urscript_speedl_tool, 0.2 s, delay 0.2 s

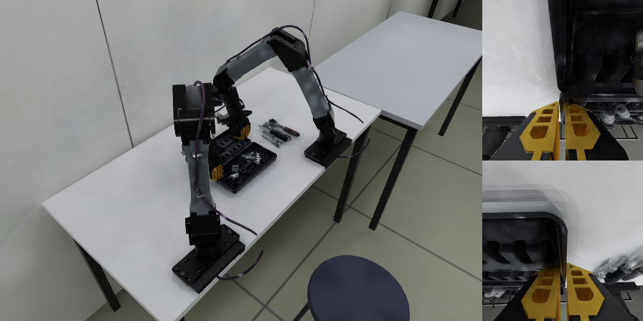R 9 823 1034, 27 94 -22, 67 -2 74, 4. L -83 819 817, 27 93 -24, 67 0 74, 4. Camera 854, 0 67 74, 100 0 0

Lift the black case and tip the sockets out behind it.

speedl(in_tool([0.002, 0.000, -0.001, 0.00, 0.00, 0.00]), a=5) # right
rq_move(255) # right
speedl(in_tool([0.002, 0.001, 0.001, 0.00, 0.00, 0.00]), a=5) # left
rq_move(255) # left
